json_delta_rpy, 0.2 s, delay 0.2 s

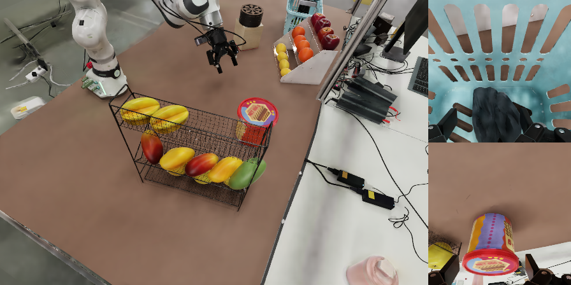R 547 -338 232, 60 -23 -77, 36 93 0, 86. L 677 562 46, 12 -50 -86, -97 -24 0, 86. Camera 855 -1143 871, -23 54 -81, 88 47 6

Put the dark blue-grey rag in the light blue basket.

{"right": {"grip": 1.00}, "left": {"position": {"x": -1.1, "y": 8.7, "z": 39.2}, "rotation": {"roll": 0.0, "pitch": -0.2, "yaw": 0.1}, "grip": 1.00}}
